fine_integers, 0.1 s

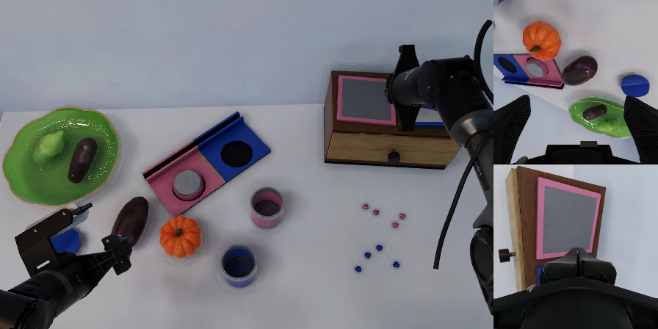R 522 -257 197, 56 4 -83, 83 0 56, 0. L 218 246 182, 55 -9 -83, -34 88 -33, 98. Camera 3 2 855, 49 1 -87, -1 -100 -2
52196,-25739,19660,18875,19046,6216,0,21772,24648,18177,-5868,25134,-3054,9833

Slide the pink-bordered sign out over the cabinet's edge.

57736,-24327,18343,19649,18060,7025,0,20006,30356,18713,-9403,23333,-2580,9852
